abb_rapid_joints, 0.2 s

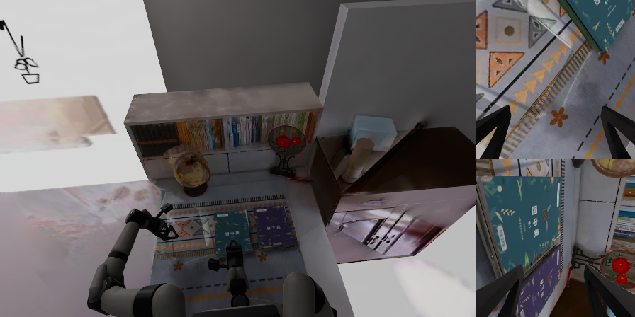R joints 0 34 -74 -128 -101 72 -38, 377 -5 144, 89 4 -45, 45 0 89, 61. L joints -33 52 -25 -89 17 55 -76, 474 278 142, -2 -58 -82, -65 -62 45, 89. Camera -113 -13 1204, 70 -4 -71, -8 -100 -3
T_ROB_R: MoveAbsJ [0.1,33.8,-74.3,-128.3,-101.5,72.4,-38.1], vmax, fine, tool0;
T_ROB_R: g_MoveTo 60.7;
T_ROB_L: MoveAbsJ [-33.2,52.3,-25.4,-88.6,17.2,54.7,-75.9], vmax, fine, tool0;
T_ROB_L: g_MoveTo 89.5;

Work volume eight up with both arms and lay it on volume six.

T_ROB_R: MoveAbsJ [1.7,34.4,-73.4,-127.7,-101.2,71.8,-39.8], vmax, fine, tool0;
T_ROB_R: g_MoveTo 61.0;
T_ROB_L: g_MoveTo 89.4;
